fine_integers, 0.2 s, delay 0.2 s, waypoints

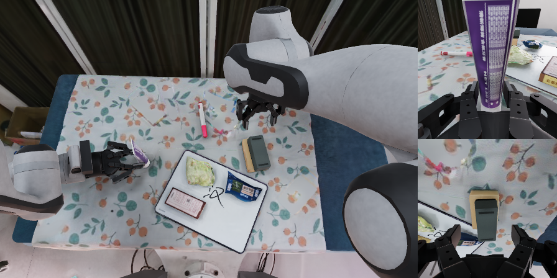R 529 -161 135, -37 -7 -93, 18 -98 1, 72. L 437 212 54, 27 -92 -30, -96 -28 0, 35. Camera 177 -7 853, 38 0 -92, 2 -100 1
52873,-16068,13496,30323,2708,-5930,7173,43687,21198,5362,16646,-12497,12237,3457

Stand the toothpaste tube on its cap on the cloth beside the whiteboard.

52957,-16081,13387,30344,2743,-5832,7231,43687,21198,4762,16763,-12464,12108,7245
